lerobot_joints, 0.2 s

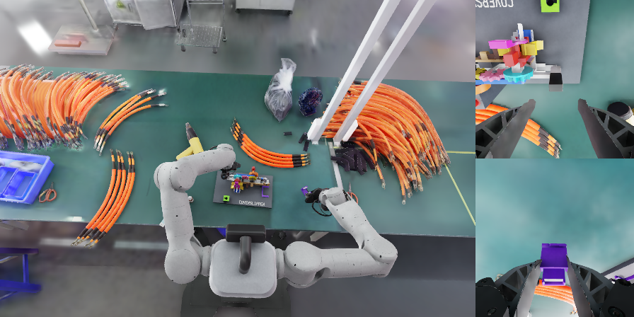R joints -26 -5 -5 -96 -113 -27 -16, 418 -374 71, 45 25 -86, -48 88 0, 31. L joints -32 -79 59 -88 3 -24 -30, 505 89 170, 26 -1 -97, 6 100 0, 58. Camera -104 26 1395, 48 0 -88, 3 -100 1
{"right_j1.pos": -25.8, "right_j2.pos": -5.0, "right_j3.pos": -4.9, "right_j4.pos": -96.2, "right_j5.pos": -113.0, "right_j6.pos": -26.9, "right_j7.pos": -15.8, "right_grip.pos": 37, "left_j1.pos": -32.2, "left_j2.pos": -78.5, "left_j3.pos": 59.1, "left_j4.pos": -88.1, "left_j5.pos": 3.5, "left_j6.pos": -24.2, "left_j7.pos": -30.0, "left_grip.pos": 71}

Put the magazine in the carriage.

{"right_j1.pos": -24.3, "right_j2.pos": -8.4, "right_j3.pos": -7.5, "right_j4.pos": -97.8, "right_j5.pos": -107.7, "right_j6.pos": -23.9, "right_j7.pos": -9.5, "right_grip.pos": 0, "left_j1.pos": -32.2, "left_j2.pos": -78.5, "left_j3.pos": 59.1, "left_j4.pos": -88.1, "left_j5.pos": 3.5, "left_j6.pos": -24.2, "left_j7.pos": -30.0, "left_grip.pos": 71}
